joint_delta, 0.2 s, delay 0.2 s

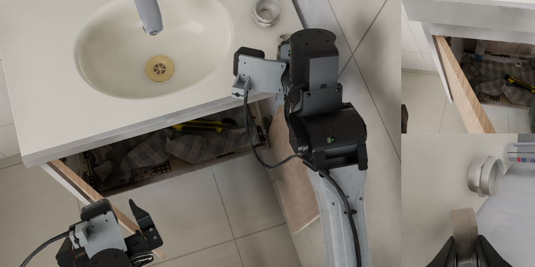R joints -2 86 113 -63 8 -84, 386 -178 514, 79 -17 -59, 58 -12 81, 18. L joints 7 40 74 -66 -4 -4, 189 176 459, 83 17 -53, 21 -98 2, 98. Camera 43 52 1245, 31 -7 -95, -22 -98 0

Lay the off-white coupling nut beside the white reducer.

R497496495503502496487
